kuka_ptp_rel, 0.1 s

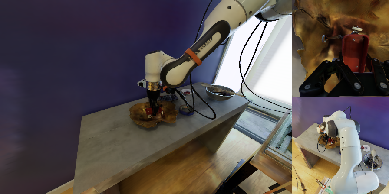R joints 33 52 11 -86 -13 137 -21, 515 482 49, -1 1 -100, -95 32 2, 51. Camera 135 744 445, 74 -42 -53, -51 -86 -3

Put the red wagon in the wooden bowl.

PTP_REL {A1 -0.04, A2 -0.11, A3 0.01, A4 -0.12, A5 0.00, A6 0.03, A7 -0.01}
GRIP(11.0)
